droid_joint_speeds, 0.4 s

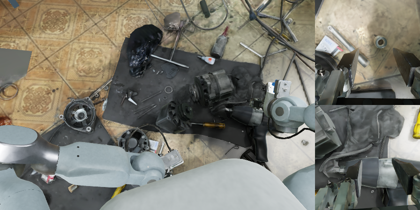R joints 10 2 -98 111 115 3 34, 300 -469 160, 36 -17 -92, -43 -90 0, 45. L joints 3 -70 94 -111 -84 42 -38, 177 -52 113, 5 -24 -97, -99 -16 -1, 48. Camera 100 13 1183, 29 -9 -95, -31 -95 0

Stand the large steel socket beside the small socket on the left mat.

[-0.09, 0.11, -0.06, -0.64, 0.59, 0.17, -0.36, 0.52, -0.11, -0.15, 0.19, 0.00, -0.18, -0.19, -0.11, 0.53]
